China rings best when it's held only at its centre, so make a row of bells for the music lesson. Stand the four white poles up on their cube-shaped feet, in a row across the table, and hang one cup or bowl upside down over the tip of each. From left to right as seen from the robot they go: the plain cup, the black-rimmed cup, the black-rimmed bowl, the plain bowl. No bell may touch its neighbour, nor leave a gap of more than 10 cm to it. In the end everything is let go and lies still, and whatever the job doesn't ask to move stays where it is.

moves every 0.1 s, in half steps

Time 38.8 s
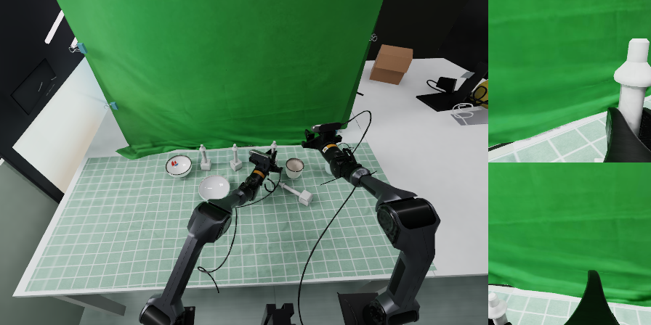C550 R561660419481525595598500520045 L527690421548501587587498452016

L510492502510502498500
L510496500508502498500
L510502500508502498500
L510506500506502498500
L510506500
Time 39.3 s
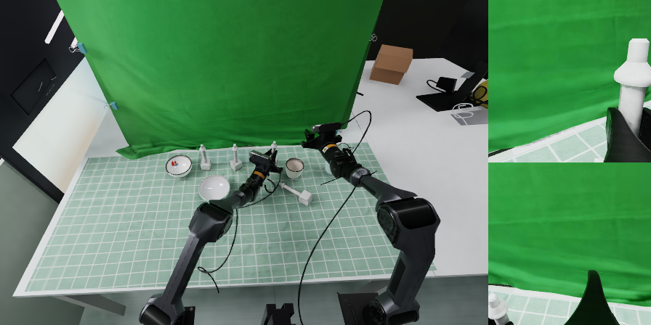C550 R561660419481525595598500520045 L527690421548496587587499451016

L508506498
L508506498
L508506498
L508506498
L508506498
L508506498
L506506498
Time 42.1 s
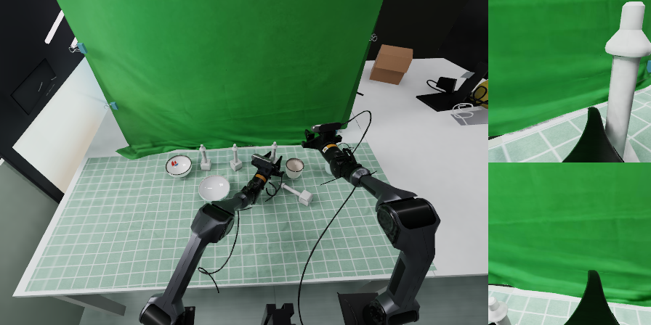C550 R561660419481525595598500520045 L529695420550499587587500450045

L494472506506498496500
L496484504
L498494502
hold
hold
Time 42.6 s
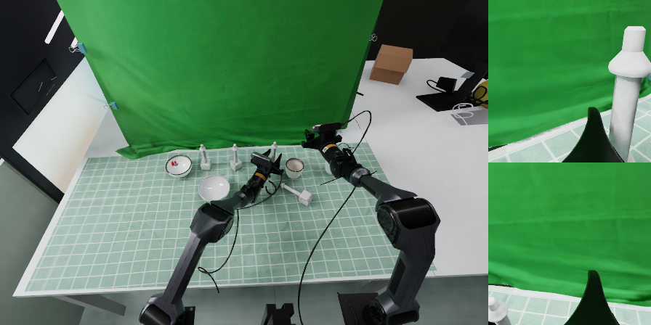C550 R561660419481525595598500520045 L529692421550497587587500450045

R490518496484498497512 L491480484490500508500
R478538491468496495512 L481462467477500515500
R471552485458494490519 L464452458469498519500
R465556480454492490513 L454456458467496519500
R469544483466494492506 L461482470473496515500
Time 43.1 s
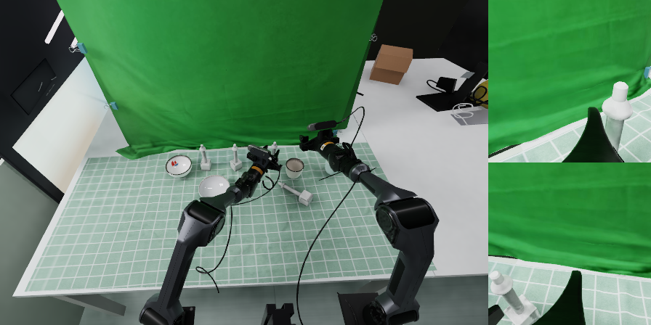C550 R559667417481545587598500521069 L524680415549510587587500451045

R471544481468492491513 L453492474477496513500
R471544477468494493513 L443494471477494511500
R473540479470494493506 L443494473479492511500
R473542473468494491512 L439486471482492509500
R473542471466494490512 L435484469484492509500
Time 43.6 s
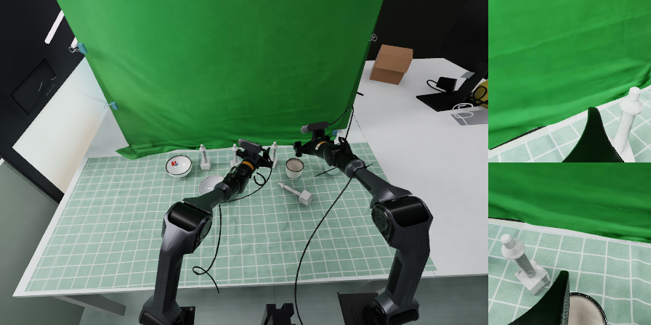C550 R555673413481563575597500524090 L513672411544521587589500455045

R475540471468494491507 L435488469484492507500
R477538469468494491500 L435490469484492507500
R481534469472494491500 L443494467486492507500
R483530471476494493500 L451498470486494507500
R483526475480494493500 L461504474488496505500
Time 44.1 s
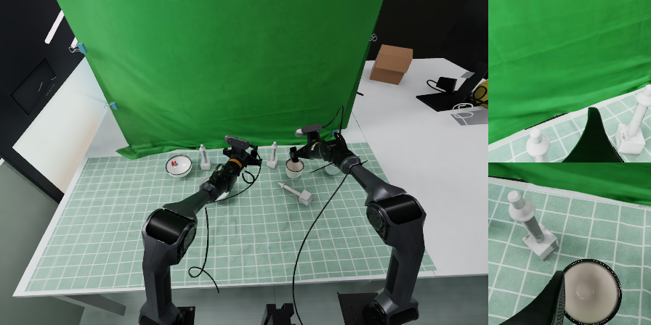C550 R553679408483576562596500526093 L501666406539527588592500460045

R485520481484496495500 L469510479488496503500
R485520481484494493500 L481516485490498504500
R485520479482496495500 L492522490492500504500
R485520479484496495500 L498524492492500504500
R485518477484494495500 L498524492492500502500
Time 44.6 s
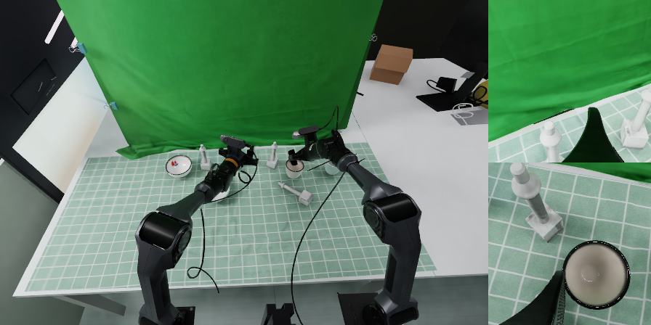C550 R552682404485584553596500528093 L498664404537529588592501461045

R485518479486494495500 L498524494492500502500
R485516479486496495500 L500522494494500502500
R487516481486496495500 L500518494
R487512487490496496500 L500514496
R488510491494496498500 L500508498
